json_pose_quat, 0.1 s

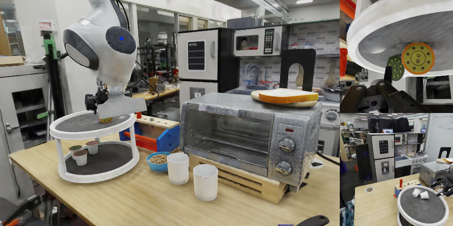R 492 173 235, 38 67 -64, -87 49 0, 78. Camera -31 -427 433, 81 52 -28, 53 -85 -5
{"arm": {"position": [0.492, 0.173, 0.235], "rotation": [0.364, -0.457, 0.783, 0.213], "gripper": 0.078}}

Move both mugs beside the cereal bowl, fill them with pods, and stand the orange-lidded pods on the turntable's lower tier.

{"arm": {"position": [0.498, 0.184, 0.223], "rotation": [0.361, -0.469, 0.776, 0.218]}}
